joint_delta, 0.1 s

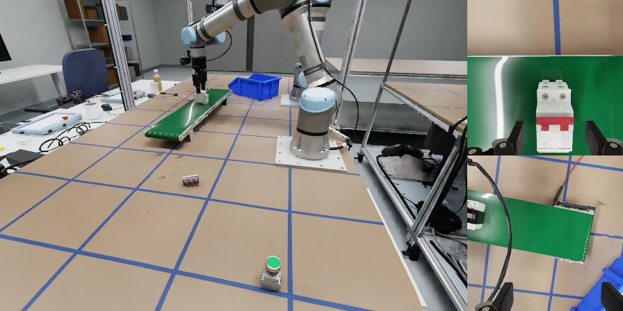R joints 95 -92 87 -92 -92 -2, 495 -203 371, 10 -2 -100, 13 -99 3, 88. L joints -111 -117 -85 -69 91 -18, 561 14 140, -1 0 -100, -6 -100 0, 64. Camera 128 1239 458, 17 -85 -49, -98 -20 0

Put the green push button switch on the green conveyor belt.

L500512516473500501499
